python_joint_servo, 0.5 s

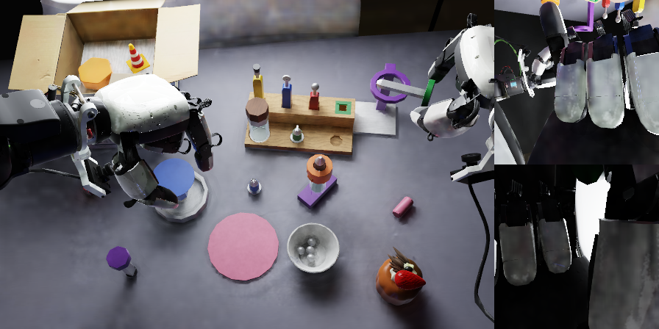R joints -24 -51 48 -100 -52 70, 515 -184 173, 46 71 -53, -89 39 -25, 37, tips 40 102 69, 43 40 74, 22 73 5, 37 71 -9, 48 71 -25. L joints 20 -52 67 -88 24 136, 421 114 144, -54 -67 -52, 78 -62 -1, 44, tips 44 -107 72, 44 -37 75, 22 -72 11, 34 -72 -3, 47 -70 -18. Camera 136 -7 712, 47 7 -88, 1 -100 -8
right.servo_j([-0.416, -0.887, 0.830, -1.754, -0.899, 1.215])
right.gripper.move(0.037)
right.move_thumb(0.040, 0.102, 0.069)
right.move_index(0.043, 0.040, 0.074)
right.move_middle(0.022, 0.073, 0.005)
right.move_ring(0.037, 0.071, -0.009)
right.move_little(0.048, 0.071, -0.025)
left.servo_j([0.342, -0.907, 1.164, -1.528, 0.410, 2.371])
left.gripper.move(0.044)
left.move_thumb(0.044, -0.107, 0.072)
left.move_index(0.044, -0.037, 0.075)
left.move_middle(0.022, -0.072, 0.011)
left.move_ring(0.034, -0.072, -0.003)
left.move_little(0.047, -0.070, -0.018)

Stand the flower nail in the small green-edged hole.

right.servo_j([-0.469, -1.030, 0.716, -1.834, -1.167, 1.257])
right.gripper.move(0.023)
left.servo_j([0.245, -0.952, 1.041, -1.214, 0.113, 1.982])
left.gripper.move(0.031)
left.move_thumb(0.044, -0.102, 0.071)
left.move_index(0.044, -0.039, 0.074)
